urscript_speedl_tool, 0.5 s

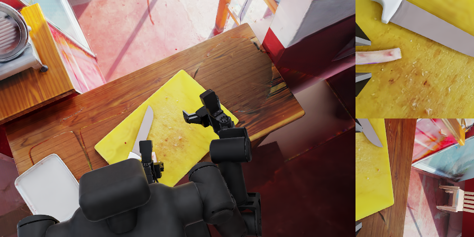R 63 1134 461, -49 56 67, 81 0 58, 107. L -98 1320 257, 7 92 39, 99 -9 5, 39. Camera 1370, 0 94 33, 100 0 0

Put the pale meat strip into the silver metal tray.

speedl(in_tool([0.000, 0.000, 0.000, 0.00, 0.00, 0.00]), a=5) # right
rq_move(0) # right
speedl(in_tool([-0.006, -0.001, 0.020, 0.00, 0.00, 0.00]), a=5) # left
rq_move(164) # left
